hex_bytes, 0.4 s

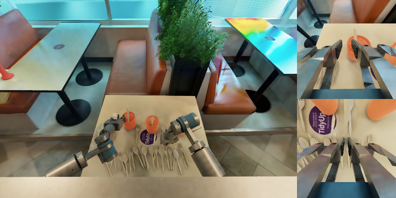R 105 840 377, -1 97 25, 100 0 3, 9. L -181 775 534, 3 66 75, 100 -4 -1, 27. Base. Camera 916, 0 75 66, 100 0 0

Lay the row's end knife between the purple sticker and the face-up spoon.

9B87598B380B804807F5C8048037FF800800800B34800800800
